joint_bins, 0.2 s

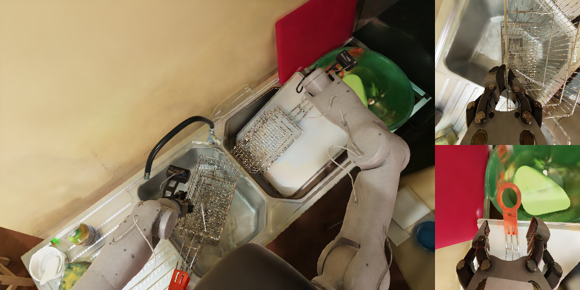R joints 44 -38 -85 -57 108 40 -12, 455 -759 281, 19 -67 -71, -97 -5 -22, 83. L joints -31 -78 34 -91 -34 5 -32, 432 -72 267, 17 -45 -88, -83 -55 12, 3. Camera 169 12 1305, 31 -25 -91, -63 -78 0

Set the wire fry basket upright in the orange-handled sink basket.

121 127 129 134 129 125 131 179 131 127 129 129 132 128 130 0
